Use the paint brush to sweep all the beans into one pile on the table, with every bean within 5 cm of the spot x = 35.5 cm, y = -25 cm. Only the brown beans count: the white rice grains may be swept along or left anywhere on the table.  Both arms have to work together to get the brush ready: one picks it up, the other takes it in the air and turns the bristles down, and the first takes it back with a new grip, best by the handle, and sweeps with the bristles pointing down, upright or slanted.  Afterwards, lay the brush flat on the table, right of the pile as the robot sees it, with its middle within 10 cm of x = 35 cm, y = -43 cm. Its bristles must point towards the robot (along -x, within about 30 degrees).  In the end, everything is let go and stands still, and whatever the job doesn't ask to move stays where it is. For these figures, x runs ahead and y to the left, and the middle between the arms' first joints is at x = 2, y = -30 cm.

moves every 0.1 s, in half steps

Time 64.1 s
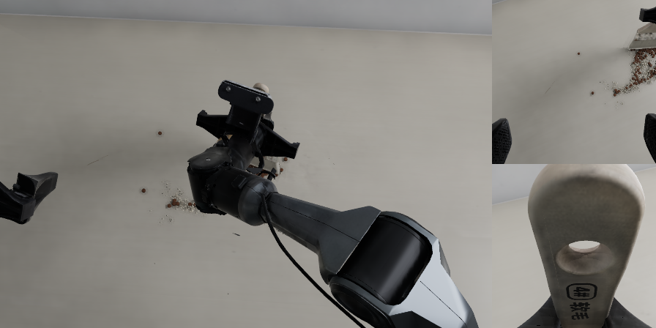C565 R511682356530554579593502463019 L432640311526575561591501459098

R473522441488500503490
R475522443488500503490
R481522455490498501490
R491496475492498500490
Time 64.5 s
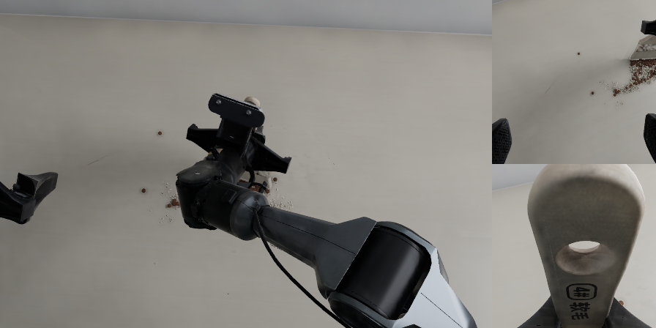C565 R507683349529558576593502463019 L432640311526575561591501459098

R499468488
R502470492
R498480494
R496496496
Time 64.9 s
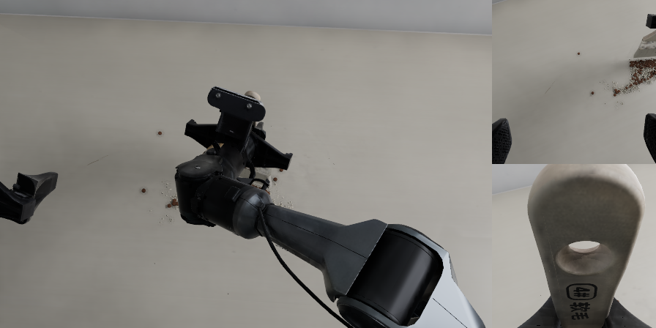C565 R507678348529559576593502464019 L432640311526575561591501459098

R496506494
R496508496
R496506496
R498506496
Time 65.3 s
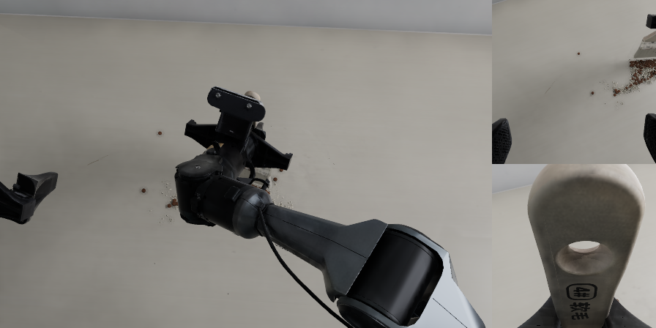C565 R507678348529559576593501464019 L432640311526575561591501459098

R498506496
R498504498
R498504498
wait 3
R483506513486492501490
R465508526474484501490
R452508533466476502490
